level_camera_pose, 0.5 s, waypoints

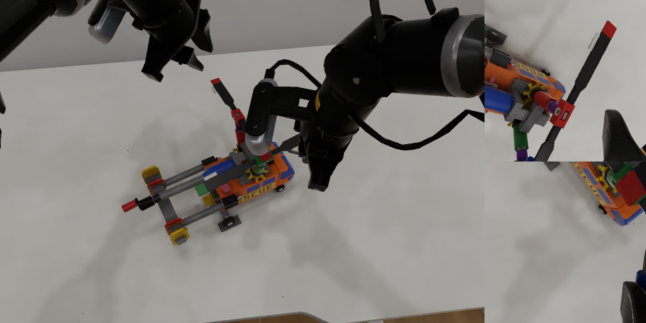R 95 494 308, -7 98 17, 21 -15 97, 8. L -63 446 445, 31 92 25, 43 -37 83, 24. Camera 718, 0 86 51, 100 0 0
R524624327493598517521485597008 L484612361531592525543463583024

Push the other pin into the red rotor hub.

R521619344494598521489479597000 L480598368549581532522453585023
